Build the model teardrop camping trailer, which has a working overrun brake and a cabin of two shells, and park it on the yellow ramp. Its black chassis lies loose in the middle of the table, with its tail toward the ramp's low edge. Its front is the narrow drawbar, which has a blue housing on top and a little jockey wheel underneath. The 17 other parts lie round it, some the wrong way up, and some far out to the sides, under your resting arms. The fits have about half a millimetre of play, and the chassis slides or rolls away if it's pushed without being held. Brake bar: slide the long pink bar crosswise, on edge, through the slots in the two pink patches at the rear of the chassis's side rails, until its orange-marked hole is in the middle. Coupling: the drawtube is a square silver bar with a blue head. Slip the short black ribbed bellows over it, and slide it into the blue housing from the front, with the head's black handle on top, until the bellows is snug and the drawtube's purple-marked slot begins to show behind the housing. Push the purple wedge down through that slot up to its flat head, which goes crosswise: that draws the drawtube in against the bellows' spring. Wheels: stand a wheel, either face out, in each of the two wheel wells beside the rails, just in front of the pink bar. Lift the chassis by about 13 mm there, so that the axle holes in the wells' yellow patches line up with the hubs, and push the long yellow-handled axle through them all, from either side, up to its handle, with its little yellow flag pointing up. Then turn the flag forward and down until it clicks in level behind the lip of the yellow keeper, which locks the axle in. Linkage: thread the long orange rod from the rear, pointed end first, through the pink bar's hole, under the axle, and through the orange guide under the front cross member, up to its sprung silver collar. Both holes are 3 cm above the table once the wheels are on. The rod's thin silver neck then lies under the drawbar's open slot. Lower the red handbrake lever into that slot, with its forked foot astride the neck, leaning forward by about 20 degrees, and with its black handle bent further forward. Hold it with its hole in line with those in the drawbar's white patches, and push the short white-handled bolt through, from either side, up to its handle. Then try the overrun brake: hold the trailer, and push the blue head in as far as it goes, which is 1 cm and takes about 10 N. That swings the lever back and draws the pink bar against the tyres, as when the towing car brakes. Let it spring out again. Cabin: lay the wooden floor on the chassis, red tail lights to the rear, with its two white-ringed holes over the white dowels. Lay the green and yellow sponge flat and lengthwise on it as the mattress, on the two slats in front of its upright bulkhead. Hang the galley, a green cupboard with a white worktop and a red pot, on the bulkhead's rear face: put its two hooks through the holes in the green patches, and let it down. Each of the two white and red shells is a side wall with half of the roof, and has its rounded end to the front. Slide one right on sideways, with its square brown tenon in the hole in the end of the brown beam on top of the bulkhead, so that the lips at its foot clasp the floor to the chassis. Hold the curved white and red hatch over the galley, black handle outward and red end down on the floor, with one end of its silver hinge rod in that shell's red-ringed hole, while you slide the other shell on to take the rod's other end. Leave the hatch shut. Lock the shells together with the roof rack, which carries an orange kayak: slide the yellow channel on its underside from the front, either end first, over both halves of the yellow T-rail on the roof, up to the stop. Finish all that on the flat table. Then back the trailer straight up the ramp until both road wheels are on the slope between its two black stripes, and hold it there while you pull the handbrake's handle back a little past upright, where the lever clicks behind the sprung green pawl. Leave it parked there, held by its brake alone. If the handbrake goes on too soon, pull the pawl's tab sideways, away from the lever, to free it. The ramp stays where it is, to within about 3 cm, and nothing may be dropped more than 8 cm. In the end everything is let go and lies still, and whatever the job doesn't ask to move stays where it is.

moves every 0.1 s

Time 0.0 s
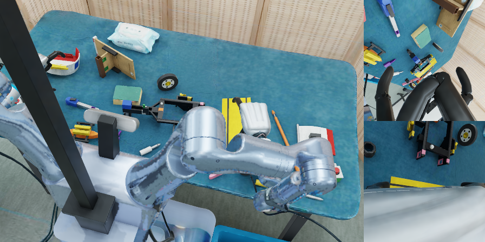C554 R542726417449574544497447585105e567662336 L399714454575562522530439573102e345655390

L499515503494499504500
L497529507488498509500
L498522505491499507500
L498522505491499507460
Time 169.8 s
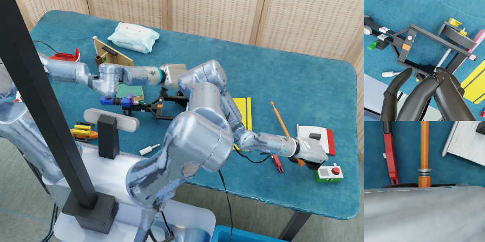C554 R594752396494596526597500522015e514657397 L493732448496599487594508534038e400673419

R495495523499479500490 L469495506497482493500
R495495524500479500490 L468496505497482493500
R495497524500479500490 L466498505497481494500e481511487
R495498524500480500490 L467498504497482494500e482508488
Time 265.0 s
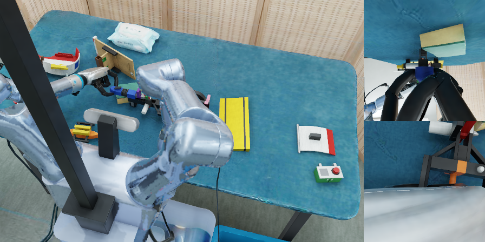C554 R490752439451587509513497599004e490654395 L439748465583552479526499597027e360667404

R493503498 L509500492498502498490
R493503498 L510500492498502499490
R493503498 L510500492498502499490
R493503498 L509499492499503499490
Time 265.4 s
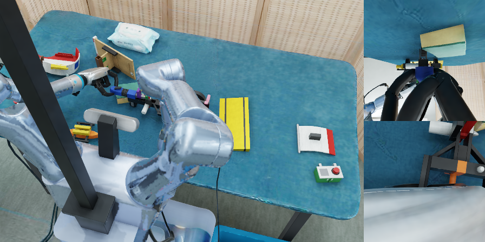C554 R490752439451587509513497599004e490654395 L440748465583552479525499597027e360667405

R493503498 L509499492499503498490
R493503498 L509499492499503498490
R494503498 L510500493498502499490
R494503498 L510500493498502499490
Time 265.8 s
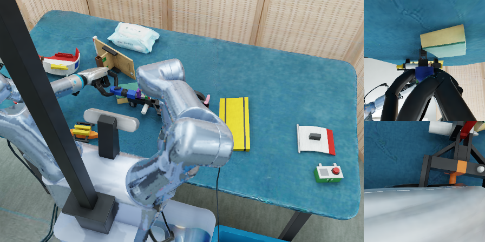C554 R489752439451587509513497599004e490654395 L439748465583552479525499597027e360667405

R494503498 L510499493499503498490
R494503498 L509499492499503498490
R494503498 L509499492498502499490
R494503498 L510500492498502499490
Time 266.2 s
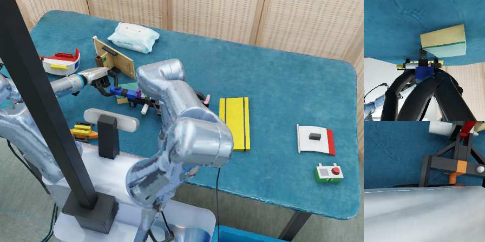C554 R489752439451587509513497599004e490654395 L439748465583552479525499597027e360667405

R494503498 L510499493499503498490
R494503498 L509499493499503498490
R494503498 L509500493499502499490
R494503498 L509500493
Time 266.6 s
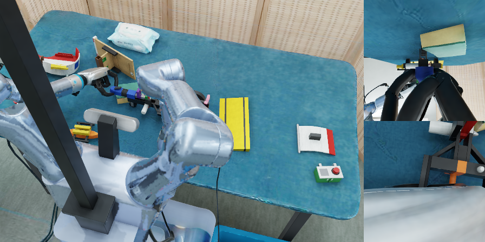C554 R489752439451587509513497599004e490654395 L439748465583552479525499597027e360667404

R494503498 L509499493498502498490
R494503498 L509499493498503498490
R494503498 L509499493499503499490
R494503498 L509499493
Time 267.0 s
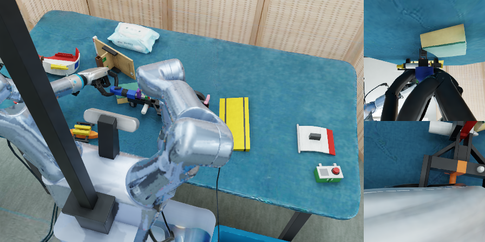C554 R489752439451587509513497599004e490654395 L440748465583551479526499597027e360667405

R494503498 L509499493
R494503498 L509500492498502498490
R494503498 L509500492498502498490
R494503498 L509500493
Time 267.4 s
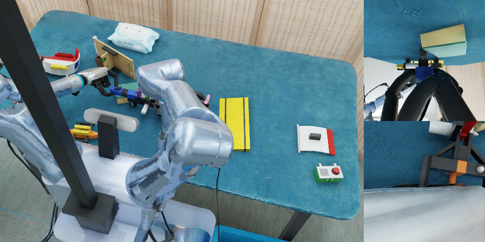C554 R489752439451587509513497599004e490654395 L439748465583551479525499597027e360667404

R494503498 L509499493
R493502498 L511499492499503499490
R492502499 L513498491499504499490
R491501499 L515497491499505499490
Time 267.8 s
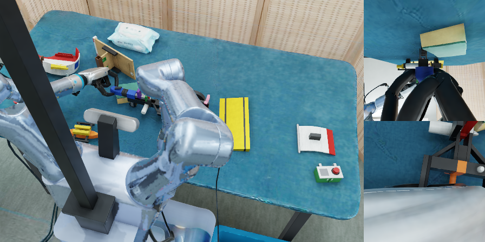C554 R489752439451587508513498599004e490654395 L440748465583552478526499597027e360667405

R490501499 L516497491499505499490
R490501499 L516497490498504498490
R490501499 L515497490498504498490
R490501499 L515497489498504498490
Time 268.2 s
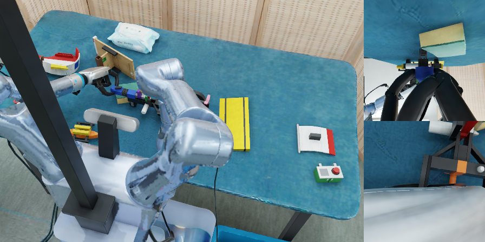C554 R489752439451587508513498599004e490653395 L440748465582552478527499596027e360667405

R490501499 L515498489498504498490
R490501499 L515498489499504497490
R490501499 L515498489499504497490
R490501499 L515498489498504498490
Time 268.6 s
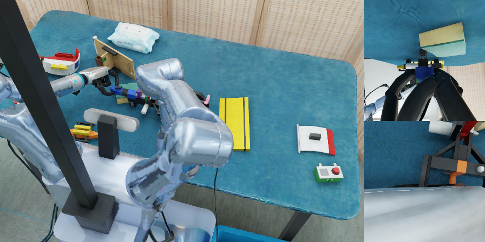C554 R489752439451587508513498599004e490653395 L440747465582552478527498596027e360667405

R490501499 L515498489498504498490
R490501499 L515498489498504498490
R490501499 L514498489498504497490
R490501499 L514498489498503497490
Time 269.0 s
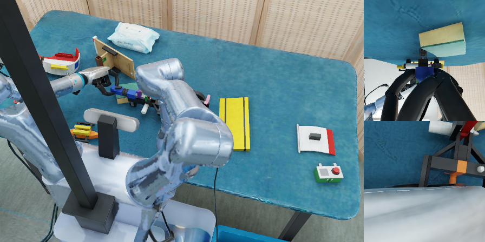C554 R489752439451587508513498599004e490653395 L440747465582552478527499596027e360667405

R490501499 L515498489498503498490
R490501499 L515498489498503498490
R490501499 L515498490498504498490
R490501499 L514498490498504498490
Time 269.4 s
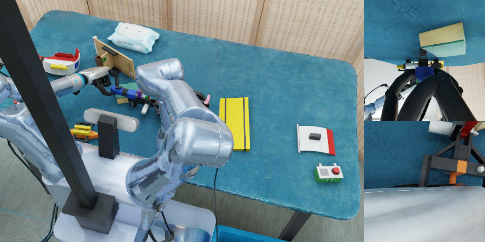C554 R490752439451587508513498599004e490653395 L440747465582552478526499596027e360667405

R490501499 L514498489498504498490
R490501499 L514498489498504497490
R490501499 L514498489498504497490
R490501499 L514498489498504498490
R490501499 L515498490498504498490
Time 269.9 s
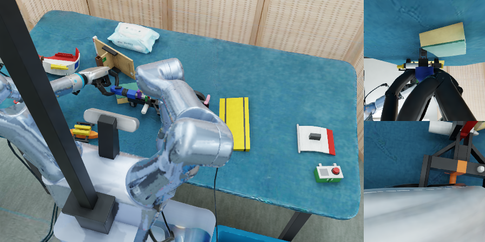C554 R489752439451587508513498599004e490653395 L440747465582552478527499596027e360667405

R490501499 L515498490498504498490
R490501499 L515498489498504498490
R490501499 L514498489498503498490
R490501499 L514498489499504498490
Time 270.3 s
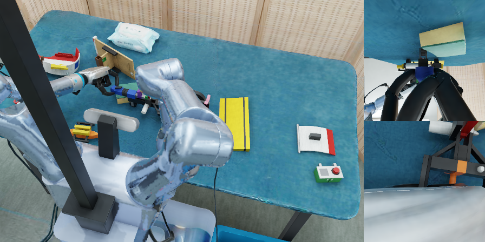C554 R490752439451587508513498599004e490653395 L440747465582552478527499596027e360666405

R490501499 L514498489499504498490
R490501499 L514498489498504498490
R490501499 L515498489498503498490
R490501499 L515498490498503498490
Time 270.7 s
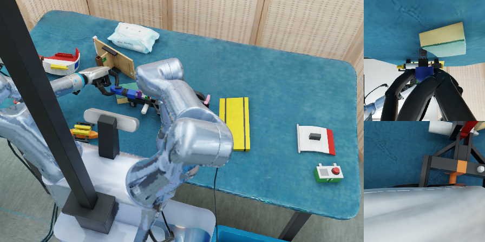C554 R489752439452587508513498599004e490653395 L440747465582553478526499596027e360666405

R490501499 L514498490498504497490
R490501499 L514498490498504497490
R490501499 L514498489498504498490
R490501499 L515498489498503498490
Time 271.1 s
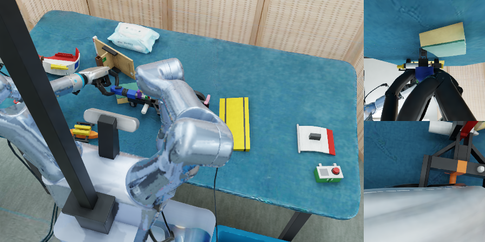C554 R489752439452587508513498599004e490653395 L440747465582552478527499596027e360666405

R490501499 L515498490498503498490
R490501499 L514498490499504498490
R490501499 L514498489499504498490
R490501499 L514498489498504497490
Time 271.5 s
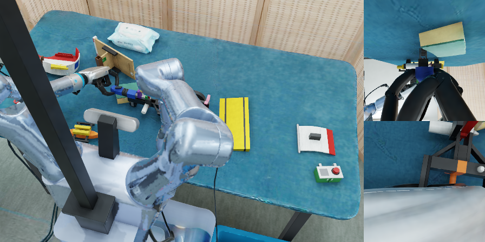C554 R489752439452587508513498599004e490653395 L440747465582553478527499596027e360666406

R490501499 L514498489498503497490
R490501499 L515498489498503498490
R490501499 L515498490498503498490
R490501499 L515498490498504498490
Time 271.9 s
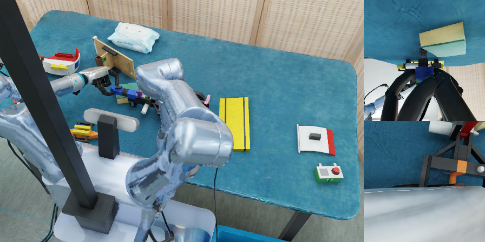C554 R490752439452587508513498599004e490653395 L440747465582552478526499596027e360666405

R490501499 L514498490498504497490
R490501499 L514498490498504497490
R490501499 L514498489498504498490
R490501499 L514498489498503498490
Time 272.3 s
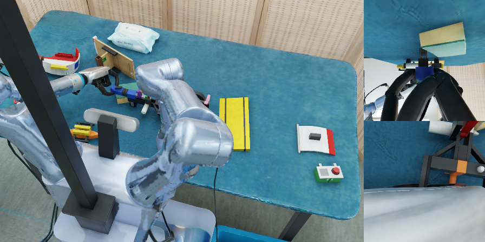C554 R489752439452587508513498599004e490653395 L440747465582552478527499596027e360666405

R490501499 L514498490499504498490
R490501499 L514498490499504498490
R490501499 L514498489498503498490
R490501499 L514498489498503498490
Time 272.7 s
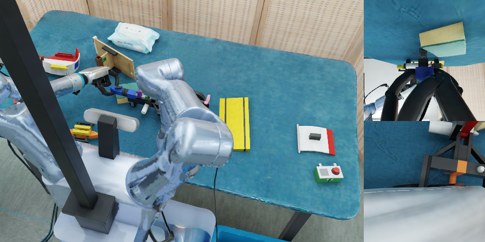C554 R489752439452587508513498599004e490653395 L440747465582552478527499596027e360666405

R490501499 L515498490498504497490
R490501499 L515498490498504497490
R490501499 L514498489498504498490
R490501499 L514498489498503498490
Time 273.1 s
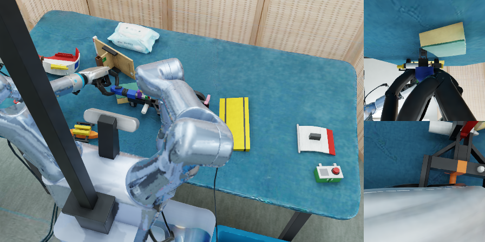C554 R489752439452587508513498599004e490653395 L440747465582552478527499596027e360666405

R490501499 L514498489498503498490
R490501499 L514498490499504498490
R490501499 L514498490499504498490
R490501499 L514498489498504497490
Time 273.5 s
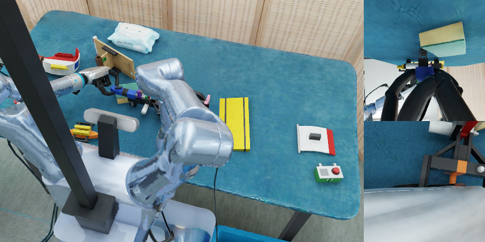C554 R489752439452587508513498599004e490653395 L440747465582552478527499596027e360666405

R490501499 L514498489498503497490
R490501499 L515499490498503498490
R490501499 L515498490498503498490
R490501499 L515498490498504498490
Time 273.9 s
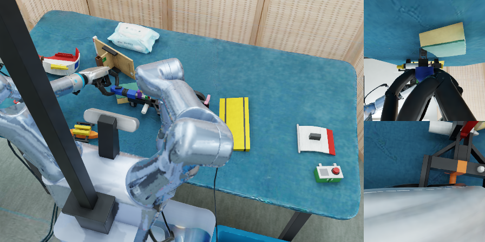C554 R490752439452587508513498599004e490653395 L440747465582552478527499596027e360667405

R489501500 L516498489498504498490
R488501500 L517498488498504497490
R490501499 L513498490498504497490
R492501498500498502500 L509498490498504497490
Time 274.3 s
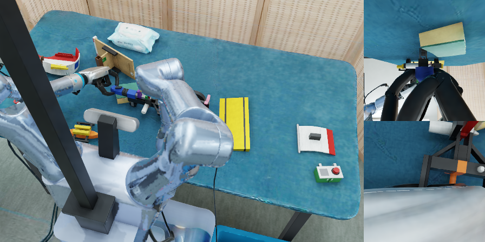C554 R489752439452587508513498599004e490653395 L440747465583552477527499596027e360667405

R494501498500498502500 L506499491498504498490
R496501498 L503499493499503499490
R496501498 L504500494499503499490
R498501498 L502499496
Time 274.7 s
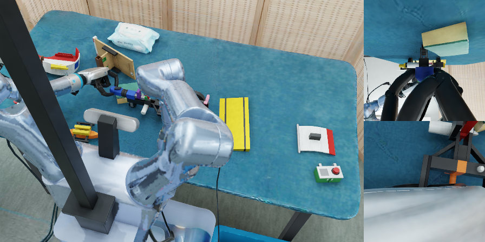C554 R489752438451587508512498599004e490654395 L440747464583551475529499596027e359667404

R500501498 L500499497
R500501498 L499500498
R502501498 L497500500
R503501498 L495500502
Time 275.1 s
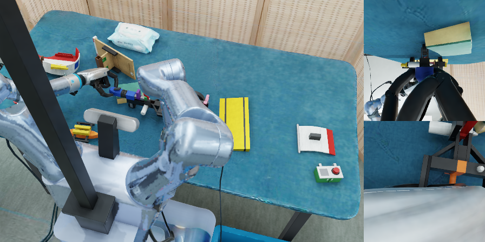C554 R489752438450586508511498599004e491654395 L439747463583549473530500595027e358667403

R504501498 L493500503
R504501498 L494499503
R504501499 L495499504
R504501499 L497499504
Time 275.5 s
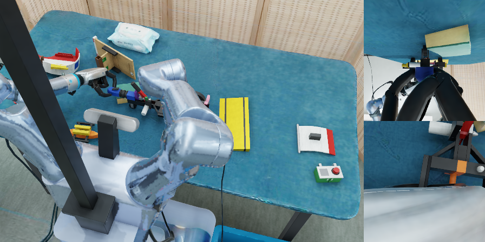C554 R490752438450586508511498599004e491654395 L438748463582550473531500595027e357666402

R502501499 L499499502
R502501499 L499499502
L500499502
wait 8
R501501499499500500519
R501501499499500500519
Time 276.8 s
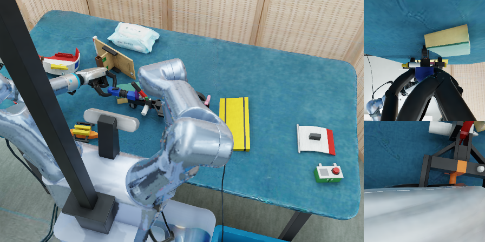C554 R490752438449586507511498599008e491654395 L438747464583550474531500595027e358666402

R501501499499500500510
hold
R502500500
R502500501
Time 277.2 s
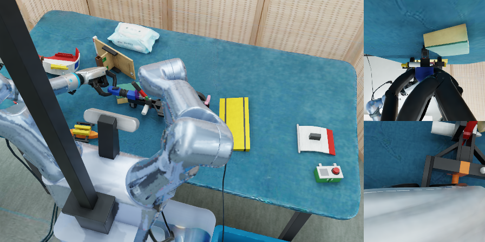C554 R490752437449586506511499599013e491653395 L438747464583550474530500595027e358666402

R505494500
R508489500
R511479500
R512472501 L498500500
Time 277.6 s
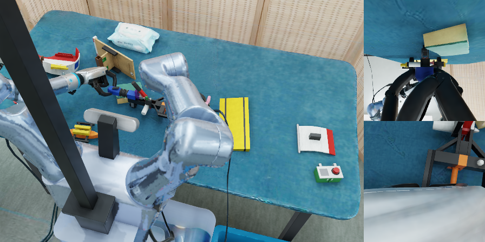C554 R493748436450586505512501599013e492649397 L438747464583550474530500595027e358666402

R517470501498501499500
R523473500495503498500
R527474498493505498500 L500499493500498501490
R527475497492505498500 L499497488500496501490
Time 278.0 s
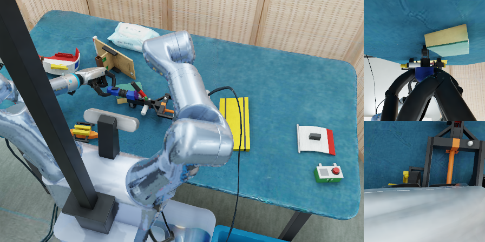C554 R503738434452588500517510598013e495635399 L437747463582551476529499596027e357666402

R522479499494504498500 L499496489499496500490
R522481499493504498500 L498498489499496500490
R526481497492505498500 L498499488500495500490
R530478497492506498500e505462491 L498500486500495500490
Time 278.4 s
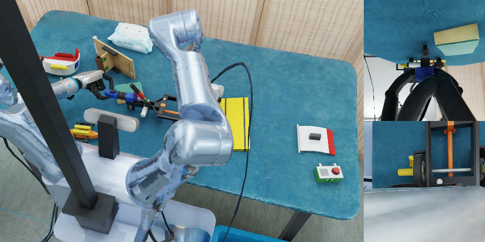C554 R514731431455589492525521595013e499620397 L436746458583552481522500597027e356666401

R519485499494503499500e501476493 L500500490499497500490
R520487499494503498500 L500500490499497499490
R526485497492504498500 L500500487500496499490
R530483499492505497500 L500501486500495499490
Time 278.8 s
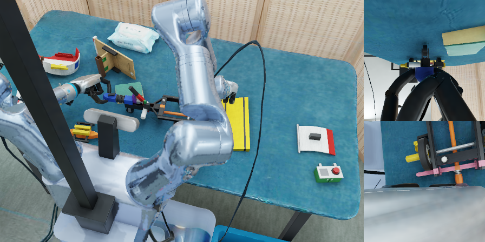C554 R524726428457589484531532590013e502610394 L435746454584552486517500599027e355668398

R520487501495504498500 L501500490500497500490
R516491501496503499500 L501501492499498499490
R516493501496502499500 L501502493499498499490
R516493501496502499500 L501502494500498499490
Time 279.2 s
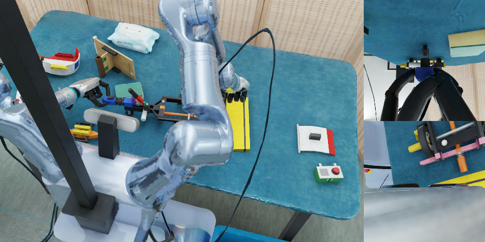C554 R532723427458588478536538585013e505605392 L435747452585551489513500599027e355670396

R513494501497502499500e501495497 L502501495
R510495502498502499500e499497498 L501501496500499499490
R508496503498500498500 L501501496
R506496504 L501501496
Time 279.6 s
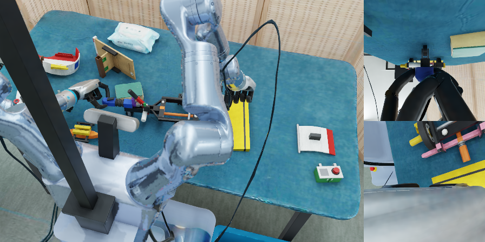C554 R536722426458588475539542582013e506604391 L434747451585551490511500599027e355671394

R506495504499500500500 L501500497500500499490
R506496503499501500500 L502501496499499499490
R506496503499501499500 L502501496
R504497503 L502501497
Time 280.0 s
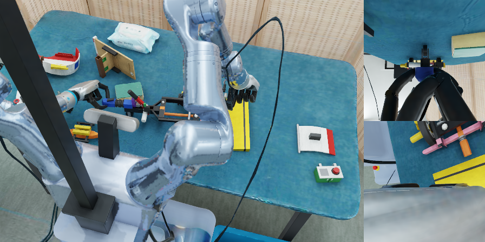C554 R538722425458587473541544580013e507603391 L435747450586550491510500599027e355672394

R502497505 L501501498e499503494
R500498506 L501501498e499503494
R500498505 L501501498
R499498505 L502500498
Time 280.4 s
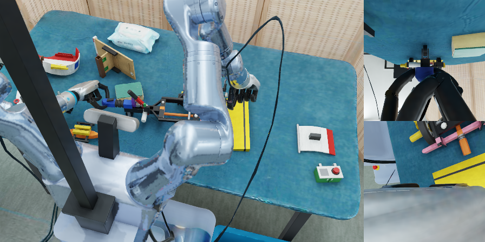C554 R539721425459587473541544580013e507602391 L434747450586550491510500599027e355672392

R499498504 L501500499
R499498504
R500499503
R500499502
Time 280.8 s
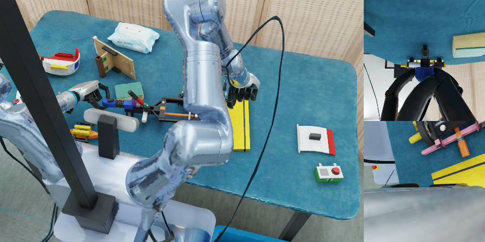C554 R538721426459587474540543581013e507602390 L435747449586550491510500599027e355672392

hold
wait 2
Re501500500
R498500501501501501500e501500500
R497501502501504503500e502500500
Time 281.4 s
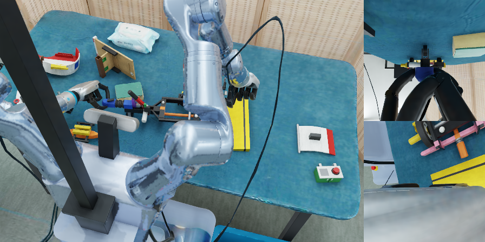C554 R538721427458587475541543581013e508602390 L435747449586550491511500599027e355672392

R496501502502505504500e502501500
R495501503502506504500e502501500
R493501504503507505500e503500500
R492501505504509507500e504501500
